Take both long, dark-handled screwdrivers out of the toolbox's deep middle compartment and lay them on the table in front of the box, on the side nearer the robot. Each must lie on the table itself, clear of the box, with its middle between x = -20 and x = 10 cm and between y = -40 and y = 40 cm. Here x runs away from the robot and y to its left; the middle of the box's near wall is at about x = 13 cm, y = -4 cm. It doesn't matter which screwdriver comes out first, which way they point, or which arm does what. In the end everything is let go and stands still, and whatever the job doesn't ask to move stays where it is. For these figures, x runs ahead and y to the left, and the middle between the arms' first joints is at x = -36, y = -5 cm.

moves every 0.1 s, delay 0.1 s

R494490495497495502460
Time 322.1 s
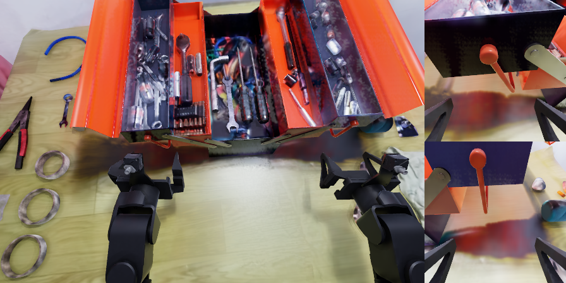C566 R577614293498537593600501502099e590611173 L466613293501537593600500498099e455611173

R486480488495491505460 L498498501
R482457483495486506460 L498498501
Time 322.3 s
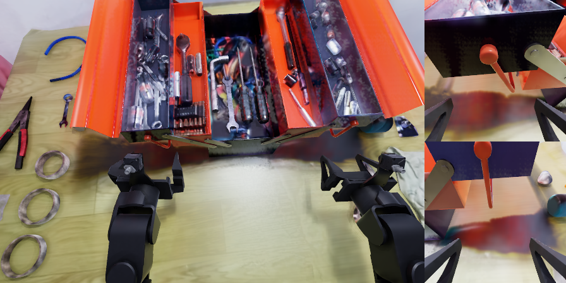C566 R575614292492542591600505506075e591611173 L466613293501537593600500498099e455611173

R476445480492481508477 L498499500
R471439492491481506493
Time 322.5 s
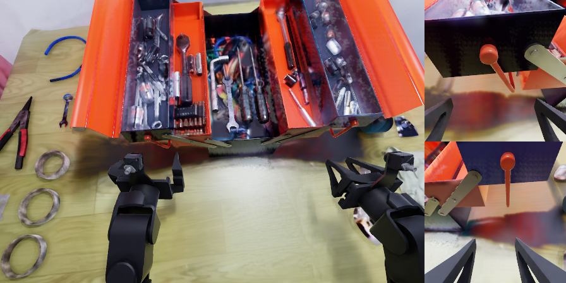C566 R569609287478549584597514517045e594610174 L466613293501537593600500498099e455611173

R466436507491483504500
R456448526492486503500
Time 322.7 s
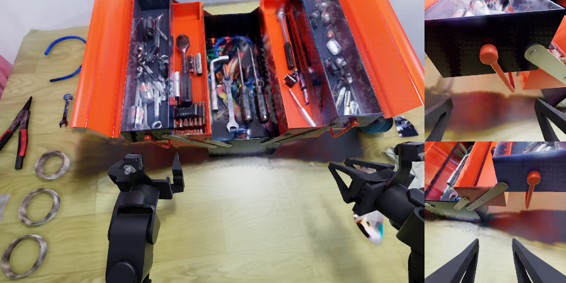C566 R563599285465557574594521528041e596609182 L466613293501537593600500498099e455611173

R451463535491489501500
R447481542488492501500e483481580
